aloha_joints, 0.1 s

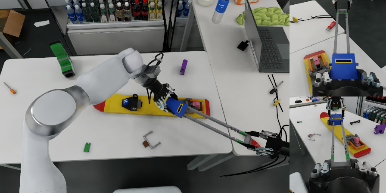R joints -8 -13 -58 99 62 16 -50, 370 -362 137, 44 74 -52, 86 -51 0, 48. L joints 149 81 -85 -50 -69 -11 70, 516 -105 129, -35 -62 -71, -87 49 0, 60. Camera 168 37 896, 47 -1 -88, -3 -100 0
[2.599, 1.422, -1.490, -0.871, -1.207, -0.186, 1.213, 0.67, -0.137, -0.227, -1.017, 1.721, 1.074, 0.272, -0.866, 0.53]

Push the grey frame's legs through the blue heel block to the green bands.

[2.603, 1.426, -1.492, -0.865, -1.211, -0.192, 1.220, 0.51, -0.138, -0.222, -1.023, 1.714, 1.078, 0.289, -0.874, 0.37]
